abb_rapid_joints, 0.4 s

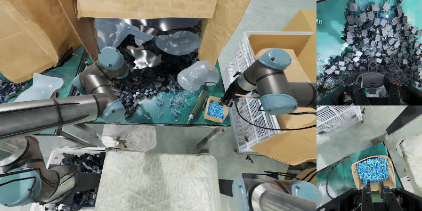R joints 91 -97 128 -124 -83 -64, 399 -305 123, 5 13 -99, -91 42 1, 22. L joints 39 -79 116 -139 -70 -33, 515 189 122, 39 6 -92, 25 96 16, 52. Camera 57 -7 745, 45 4 -89, 4 -100 -2
T_ROB_R: MoveAbsJ [90.5,-96.7,127.9,-124.4,-82.6,-64.2], vmax, fine, tool0;
T_ROB_R: g_MoveTo 22.2;
T_ROB_L: MoveAbsJ [38.8,-78.8,115.6,-138.7,-70.4,-32.8], vmax, fine, tool0;
T_ROB_L: g_MoveTo 51.7;

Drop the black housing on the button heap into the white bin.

T_ROB_R: g_MoveTo 22.3;
T_ROB_L: MoveAbsJ [43.4,-68.8,106.0,-126.5,-77.6,-32.5], vmax, fine, tool0;
